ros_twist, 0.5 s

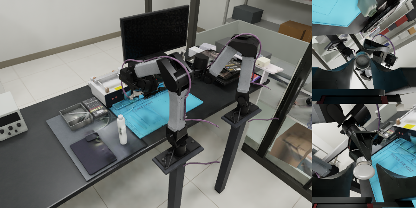R 267 75 190, 27 96 8, 82 -18 -54, 61. L 273 99 185, 13 -85 -52, 76 -25 60, 42. Camera -489 728 846, 62 -47 -62, -60 -80 0

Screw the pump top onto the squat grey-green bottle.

right_twist: {linear: {x: 0.002, y: -0.001, z: -0.001}, angular: {x: 0.00, y: 0.00, z: 0.01}}
right_gripper: {position: 0.020}
left_twist: {linear: {x: 0.000, y: 0.000, z: 0.000}, angular: {x: 0.00, y: 0.00, z: 0.00}}
left_gripper: {position: 0.000}
